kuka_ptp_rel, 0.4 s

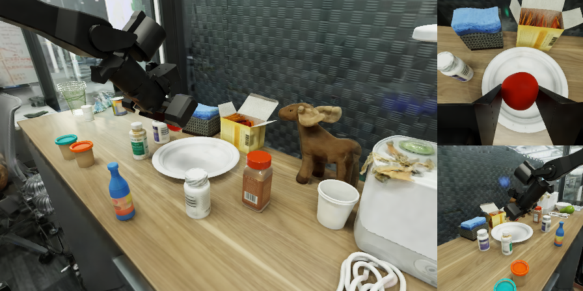R joints 6 121 98 -27 0 0, 556 62 110, 64 7 -77, 11 -99 0, 38. Camera 252 -370 308, 65 62 -45, 69 -72 -1

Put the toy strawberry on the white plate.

PTP_REL {A1 -2.38, A2 9.78, A3 1.88, A4 7.95, A5 -0.38, A6 0.03}
GRIP(31.2)
